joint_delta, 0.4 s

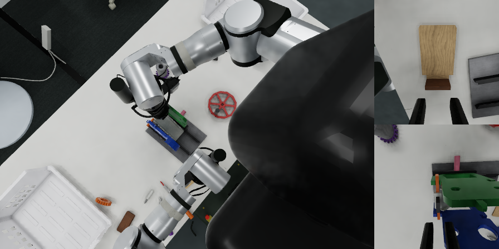R joints -91 -25 75 -68 -74 76 66, 392 11 188, 1 0 -100, -100 -2 -1, 17. L joints -43 32 -77 -113 25 87 -81, 126 53 73, -1 -1 -100, 98 -18 0, 33. Camera 170 86 932, 13 -14 -98, -75 -66 0

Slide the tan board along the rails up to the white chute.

R500500500500500500500499 L498494496516499495501531
